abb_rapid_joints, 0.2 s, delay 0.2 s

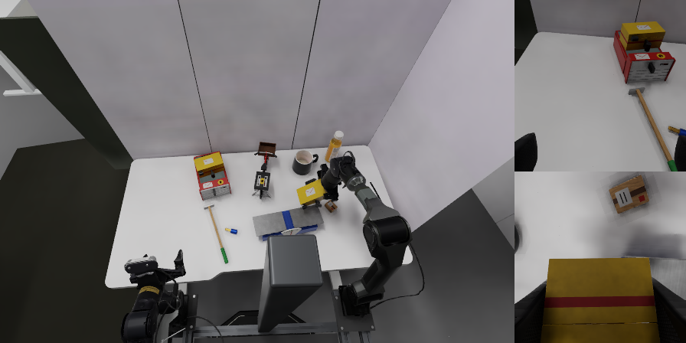R joints 10 103 -79 -1 62 90, 378 -251 162, 18 3 -98, -97 -15 -18, 66. L joints 1 1 -27 0 61 -4, 114 310 254, 86 3 -51, 8 -100 6, 99. Camera -127 34 1072, 55 -3 -84, -5 -100 0
T_ROB_R: MoveAbsJ [10.0,103.2,-79.1,-1.0,61.5,90.2], vmax, fine, tool0;
T_ROB_R: g_MoveTo 66.0;
T_ROB_L: MoveAbsJ [1.2,1.2,-27.5,0.0,60.8,-4.3], vmax, fine, tool0;
T_ROB_L: g_MoveTo 99.2;

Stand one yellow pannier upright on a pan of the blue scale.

T_ROB_R: MoveAbsJ [1.3,98.3,-67.7,21.5,55.7,80.7], vmax, fine, tool0;
T_ROB_R: g_MoveTo 24.9;
